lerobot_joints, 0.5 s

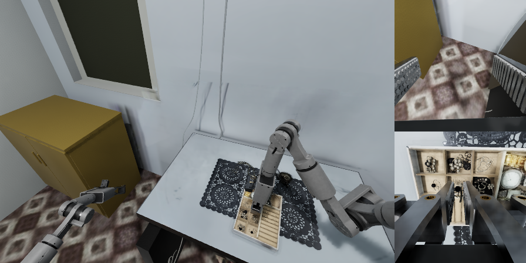R joints -60 91 80 -115 30 133 -19, 395 -208 85, 1 0 -100, 91 -42 1, 11. L joints 75 105 -94 -80 9 43 -18, 596 424 -67, 74 -3 -68, -1 -100 3, 81. Torso joints 51. Base. Camera 55 1 683, 81 0 -59, 0 -100 -1
{"right_j1.pos": -59.8, "right_j2.pos": 90.9, "right_j3.pos": 79.7, "right_j4.pos": -115.4, "right_j5.pos": 29.9, "right_j6.pos": 132.8, "right_j7.pos": -18.8, "right_grip.pos": 14, "left_j1.pos": 75.4, "left_j2.pos": 104.9, "left_j3.pos": -94.1, "left_j4.pos": -79.5, "left_j5.pos": 8.5, "left_j6.pos": 42.8, "left_j7.pos": -18.1, "left_grip.pos": 100, "t1.pos": 51.0, "forward.pos": 0.0, "left.pos": 0.0, "turn_left.pos": 0.0}

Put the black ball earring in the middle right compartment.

{"right_j1.pos": -61.9, "right_j2.pos": 89.5, "right_j3.pos": 76.5, "right_j4.pos": -113.5, "right_j5.pos": 30.1, "right_j6.pos": 127.7, "right_j7.pos": -17.7, "right_grip.pos": 11, "left_j1.pos": 75.4, "left_j2.pos": 104.9, "left_j3.pos": -94.1, "left_j4.pos": -79.5, "left_j5.pos": 8.5, "left_j6.pos": 42.8, "left_j7.pos": -18.1, "left_grip.pos": 100, "t1.pos": 51.0, "forward.pos": 0.0, "left.pos": 0.0, "turn_left.pos": 0.0}
